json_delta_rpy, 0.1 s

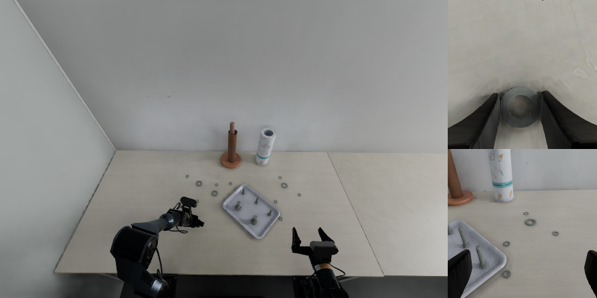R 180 -292 175, 97 -1 -24, -1 -100 -3, 100. L 287 207 13, 31 -10 -94, -30 -96 0, 36. Camera -61 43 952, 66 0 -75, 0 -100 0

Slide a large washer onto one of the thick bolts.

{"left": {"position": {"x": -0.2, "y": -0.9, "z": 3.1}, "rotation": {"roll": 0.0, "pitch": -0.1, "yaw": -0.2}, "grip": 0.32}}
